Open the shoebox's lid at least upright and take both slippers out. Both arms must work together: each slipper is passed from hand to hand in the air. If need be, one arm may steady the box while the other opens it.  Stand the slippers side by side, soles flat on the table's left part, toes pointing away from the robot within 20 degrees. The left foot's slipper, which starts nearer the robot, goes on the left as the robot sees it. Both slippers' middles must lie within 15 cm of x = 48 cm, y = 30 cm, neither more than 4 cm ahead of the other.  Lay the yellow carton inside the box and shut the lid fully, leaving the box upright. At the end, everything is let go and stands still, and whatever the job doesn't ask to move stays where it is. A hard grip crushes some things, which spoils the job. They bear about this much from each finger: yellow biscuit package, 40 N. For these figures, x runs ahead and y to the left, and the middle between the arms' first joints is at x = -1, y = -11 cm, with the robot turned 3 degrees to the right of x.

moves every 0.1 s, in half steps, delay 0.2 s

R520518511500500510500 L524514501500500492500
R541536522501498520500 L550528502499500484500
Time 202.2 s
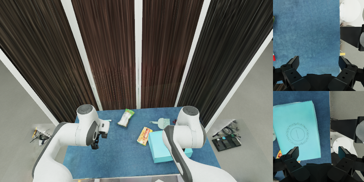C546 R560717341501600496498496400085e558629226 L438715347498600500495500400085e433629229

R559556531501498528500 L572544503499500476500
R551554526499498526500 L562544501499500480500
R551562526497498528460 L564550499497500480500
R551564532499496528460 L566550497497500476500
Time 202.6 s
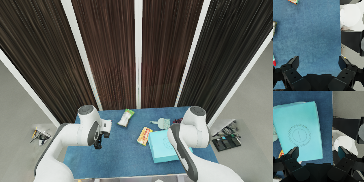C546 R565720344494600497499497400085e560628229 L444717348504600500495500400085e432629230

R556566539499496532460 L576554499497498472500
R547552532499496524460 L560544497499500478500
R550552536499496526460 L560546497499500478460
R552554540499496528460 L564548499499500476460
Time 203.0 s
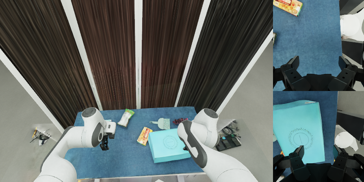C546 R572727346482598497500497400063e563625237 L452723348513599500495500400085e430627234

R560562545499496532460 L574552499497502472460
R550552538499496524465 L558544499497502478460
R554558542497496524475 L558546499497502478460
R552560546499494526484 L564548501499502476460
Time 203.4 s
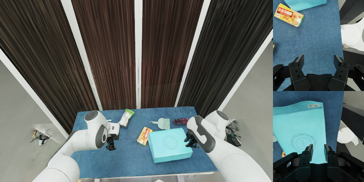C546 R581735350466594498502498400021e566623250 L463729349525597499496500400060e428626239

R556564549499494530493 L572552499499502472460
R546554538497494524500 L556546497499502478462
R552556536495494524500 L556548497497500480470
R552558540495492528500 L560548501499500478479
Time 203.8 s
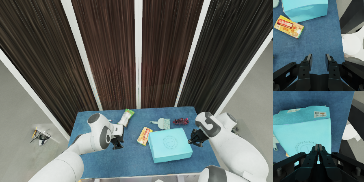C546 R589742355455589499502500400001e569622266 L473734349536593499495500400025e427624245

R560562543497492532499 L570552501499500474488
R554554536497494524499 L554546500499502480500
R561562535497494526499 L554550500499502480500
R560562537497494528499 L558550503499502480500
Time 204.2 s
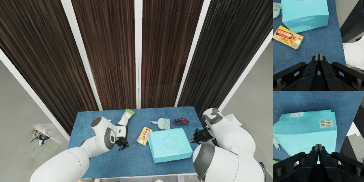C546 R594747359445584498504500400001e571625282 L482739349545589498496500400001e427622252

R566566541498494534499 L570552505499500476500
R557556535499494526499 L554542506499500482499
R537544526497494518499 L560546511499502482499
R515528519497494512499 L563548515501502480499
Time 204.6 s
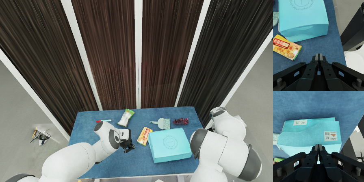C546 R603754363435576497505500400001e575632299 L491745348555584497496500400001e429621261

R499512516500496508499 L569548517501500478499
R495502514502498506499 L553544514501500484499
R496498510502498506499 L547542514499502486499
R496500506502500506499 L543534514501502486499
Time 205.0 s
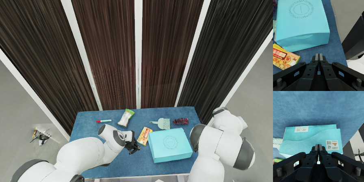C546 R608760365432573495507499400001e579639309 L502751348564577497495500400001e435622271

R498502504 L541528514499502484499
R500506502 L540526510499502486499
R500506500 L534522508499502486499
L530518507499500488499
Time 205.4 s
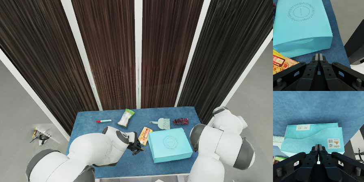C546 R607759366430571495507500400001e579640309 L507755349568573497495500400001e441623278

L526516505500500490499
L526514505500500490499
L526514503500502490499
L524514501498502490499
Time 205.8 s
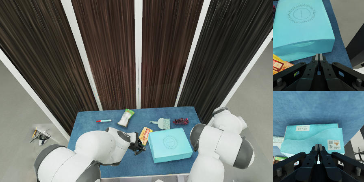C546 R607760366430571495507500400001e580640310 L511758350571570497496500400001e444624282

L520512501498502492499
L514508501500502494499
L512506503
L510502500
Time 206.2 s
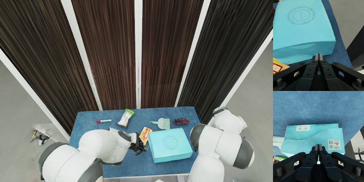C546 R607760366430571495507500400001e580640310 L513759350573569496495500400001e445624284

L510502500
L508502498
L506504500
L504504500
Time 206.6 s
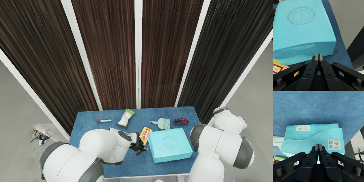C546 R607760366430571495507500400001e580640310 L513759350573568496495500400001e446625285

hold
hold
hold
hold
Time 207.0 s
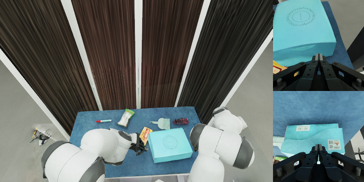C546 R607760366430571495507500400001e580640310 L514760350574567496494500400001e447625286

hold
R490520498 L510520502
R478542495 L520542505498498500499
R470562493 L528562507
R466582492 L536578508
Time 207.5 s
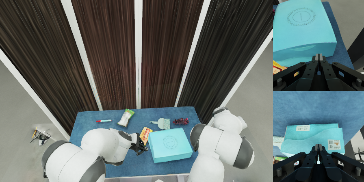C546 R607760366429571495507500400001e580641310 L515760350574567497495501400001e448626287

R472570495 L534564508
R478552495 L530544505
R484532497 L526522505
R486520501 L526506505
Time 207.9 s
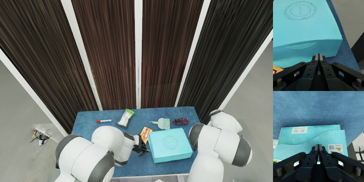C546 R602767365428570495506499400001e579642311 L518768351575566497496500400001e453629293

R486516501 L524500505
R482514501 L522500503
R484512499 L516502501
R488510499 L510504498
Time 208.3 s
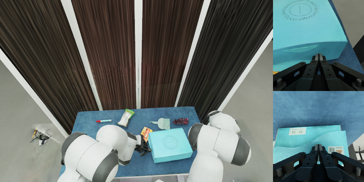C546 R600769364428569494507499400001e579642312 L522770352575566496495500400001e456631296

R488510499 L510502498
R488510499 L510502498
R488498497 L510492496
R488488495 L510482492
R488460493502502496499 L510454490500496500499
